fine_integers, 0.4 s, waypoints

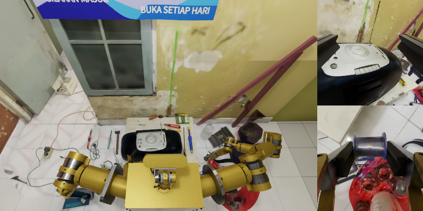R 295 -431 245, 16 12 -98, 56 -83 0, 44. L 268 143 497, 86 -50 -13, -45 -85 28, 87. Camera -183 32 1787, 56 -1 -83, -1 -100 1
29489,-43089,24466,-29282,-9035,-2956,4423,26844,14327,49725,20234,-2510,16391,8694

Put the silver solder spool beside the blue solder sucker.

30545,-38117,23034,-29301,-9037,-3078,0,26852,14320,49726,20211,-2507,16417,8847
